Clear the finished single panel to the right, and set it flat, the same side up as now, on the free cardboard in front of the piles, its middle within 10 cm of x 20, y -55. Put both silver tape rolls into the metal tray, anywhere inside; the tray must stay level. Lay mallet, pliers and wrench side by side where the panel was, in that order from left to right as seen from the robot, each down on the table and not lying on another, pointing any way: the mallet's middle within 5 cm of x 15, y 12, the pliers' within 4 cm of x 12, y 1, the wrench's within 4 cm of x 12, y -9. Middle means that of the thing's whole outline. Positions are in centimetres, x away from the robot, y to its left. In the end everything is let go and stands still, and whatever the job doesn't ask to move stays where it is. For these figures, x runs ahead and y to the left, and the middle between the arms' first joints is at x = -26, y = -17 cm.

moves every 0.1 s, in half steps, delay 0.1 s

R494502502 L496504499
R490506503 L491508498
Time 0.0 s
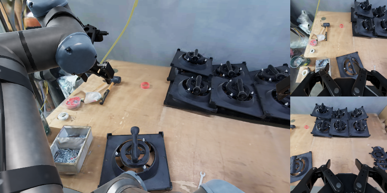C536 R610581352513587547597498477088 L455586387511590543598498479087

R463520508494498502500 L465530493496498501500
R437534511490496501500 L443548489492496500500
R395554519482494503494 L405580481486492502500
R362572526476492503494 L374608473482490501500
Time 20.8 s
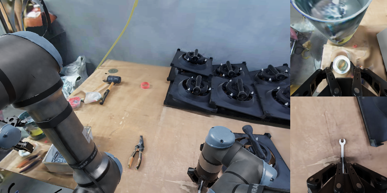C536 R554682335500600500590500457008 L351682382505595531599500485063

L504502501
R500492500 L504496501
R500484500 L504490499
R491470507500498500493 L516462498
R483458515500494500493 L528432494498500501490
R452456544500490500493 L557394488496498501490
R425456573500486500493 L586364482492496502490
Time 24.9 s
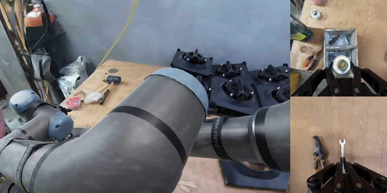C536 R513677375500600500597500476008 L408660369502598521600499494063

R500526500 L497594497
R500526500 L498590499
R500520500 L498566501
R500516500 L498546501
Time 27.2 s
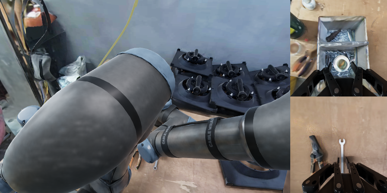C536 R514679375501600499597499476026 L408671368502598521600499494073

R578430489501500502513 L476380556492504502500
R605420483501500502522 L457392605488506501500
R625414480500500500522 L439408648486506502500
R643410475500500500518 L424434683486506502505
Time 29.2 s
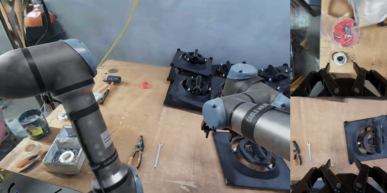C536 R573643365500600500597499477087 L375670442500600500599500485084

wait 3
L501502502
L499504502
L497520503
L493536504
L493554504
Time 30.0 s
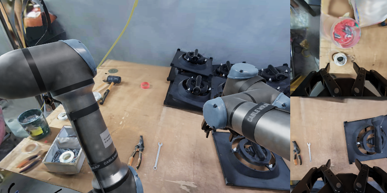C536 R573643365500600500597500476087 L375671443500600500599500485084

L495568504
L498568501
L498562499
L499544498
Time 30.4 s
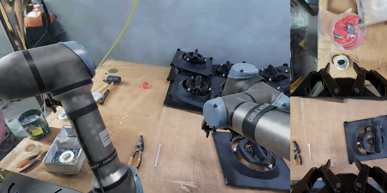C536 R573643365500600500597500476087 L374679443500600500599500485084

L499530498
L499518498500500500460
L499510498500500500460
L499506498500500500460
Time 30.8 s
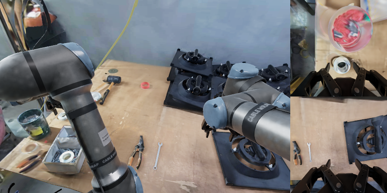C536 R573643365500600500597500476087 L374682443500600500599500485084

L499504498
L499502498500500500460
L499502498500500500460
L499502498500500500460
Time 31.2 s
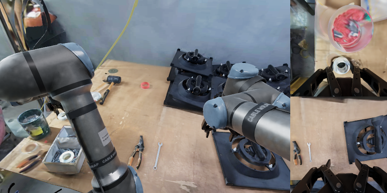C536 R573643365500600500597500476087 L374682444500600500599500485059

L499502498499500498460
L499496498
L499490498
L509460487
L516430477
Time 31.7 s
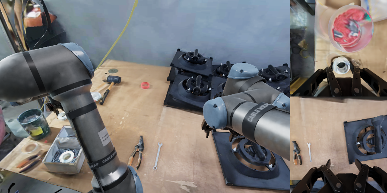C536 R573643365500600500597500476087 L374682443501600500599499485059

L535388453500498500490
L553360429500496500490
L576354400500494500490
L592356377500492500490
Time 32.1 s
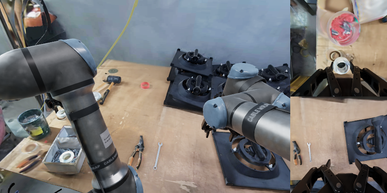C536 R573643365500600500597500476087 L378669437501600500599499486059

L608384358500492500490
L617412345500490500490
L634446324500492500490
L646474306500492500490
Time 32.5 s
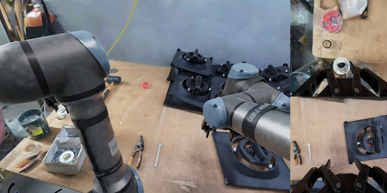C536 R573643365500600500597500476087 L391656420501600500599499489059

L632496324500492500490
L612510351501492502490
L579514395
L552514432
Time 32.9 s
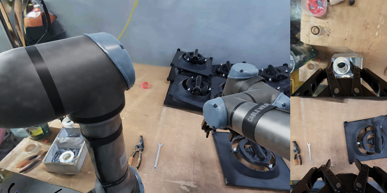C536 R573643365500600500597500476087 L406655400500600499600499493059

L529510461
L515504479
L508502490
L505500495
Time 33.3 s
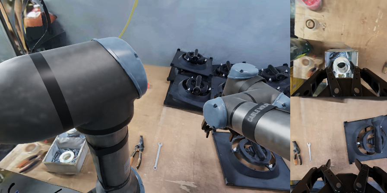C536 R573643365500600500597500476087 L410657395500600499600500494059

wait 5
L500500500
L501506502
L501526502
L501546504
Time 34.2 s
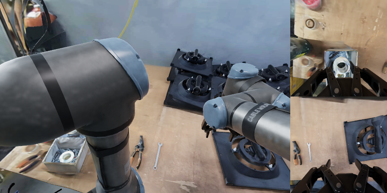C536 R573643365500600500597500476087 L410657395500600500600500494059

L501572504
L501592504499498498490
L501592504
L501586502
